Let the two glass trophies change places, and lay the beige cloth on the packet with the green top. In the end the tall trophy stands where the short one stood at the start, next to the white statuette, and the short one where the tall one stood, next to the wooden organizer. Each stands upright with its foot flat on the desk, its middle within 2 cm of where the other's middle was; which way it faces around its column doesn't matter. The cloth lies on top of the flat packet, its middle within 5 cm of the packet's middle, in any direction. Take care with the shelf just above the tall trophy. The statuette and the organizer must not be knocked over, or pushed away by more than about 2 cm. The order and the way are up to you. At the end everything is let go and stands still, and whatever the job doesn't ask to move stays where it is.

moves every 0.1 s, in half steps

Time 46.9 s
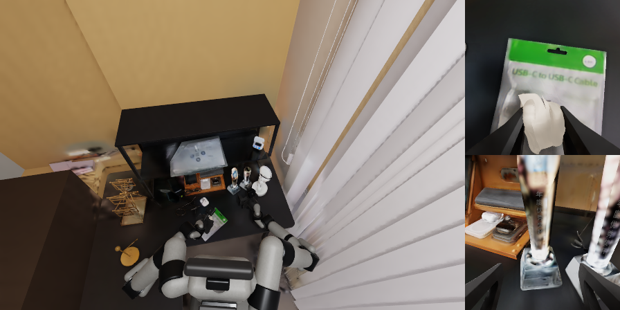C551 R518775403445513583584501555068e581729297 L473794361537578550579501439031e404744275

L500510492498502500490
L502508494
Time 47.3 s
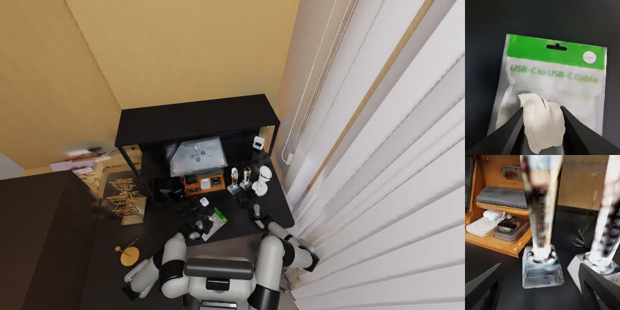C551 R517776402445513582583501555068e581729296 L472795360538578549579501438031e404744274

L498504496
L500504496
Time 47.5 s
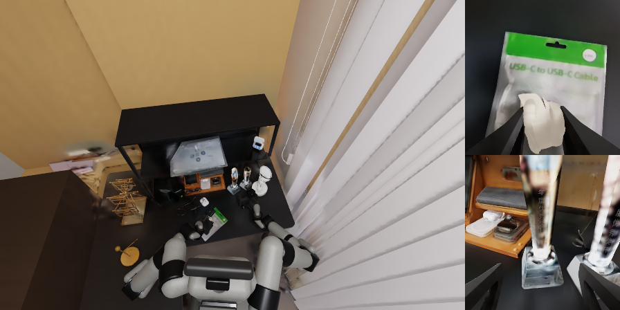C551 R518776402445513583583501555068e581729296 L472795360538579549579500438031e404744274

hold
hold
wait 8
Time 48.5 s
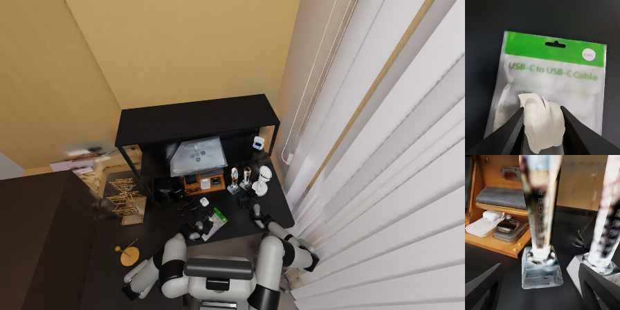C551 R518776402445513583583501555068e581729296 L472795359538579549579500438031e404744274

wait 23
R491500515 L500500500500500500538
R482502527 L500500500500500500538
